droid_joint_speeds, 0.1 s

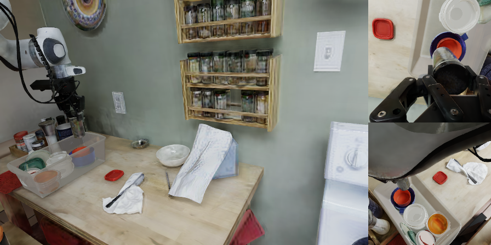R joints 5 2 27 -121 -3 124 22, 470 287 224, 1 0 -100, -18 98 0, 50. Camera -62 -609 514, 78 52 -35, 53 -85 -9

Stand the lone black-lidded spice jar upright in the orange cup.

[0.04, 0.03, 0.02, 0.03, -0.02, -0.01, 0.06, 0.89]
